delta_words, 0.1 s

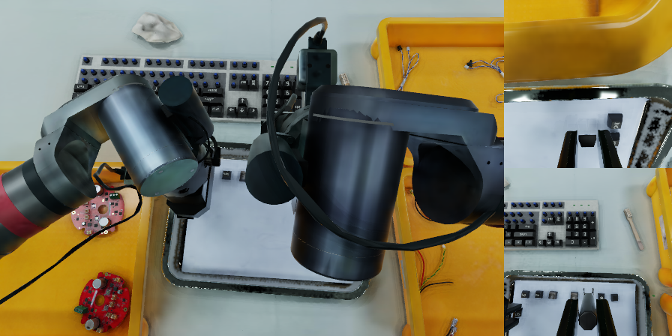R 69 433 180, 2 87 49, 100 0 -4, 14. L -91 566 132, 11 99 -1, 9 0 100, 16. Camera 604, -1 96 29, 100 1 0

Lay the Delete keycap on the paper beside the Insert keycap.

R right 0 tipaway 0 close 14 L right 3 down 5 away 1 tipleft 1 close 16
